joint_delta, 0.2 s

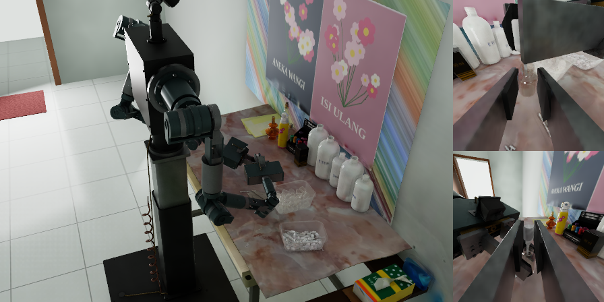R joints -91 93 80 -57 100 70 -127, 445 17 173, 20 98 1, 98 -20 3, 11. L joints -62 -99 129 -90 26 2 -2, 444 24 132, 72 -62 -31, -65 -76 -1, 20. Torso joints 221. Base. Camera -256 -1433 1303, 30 77 -56, 93 -36 0

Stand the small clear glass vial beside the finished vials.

R502500500506501501495495 L500500500500500500500496 B500500500
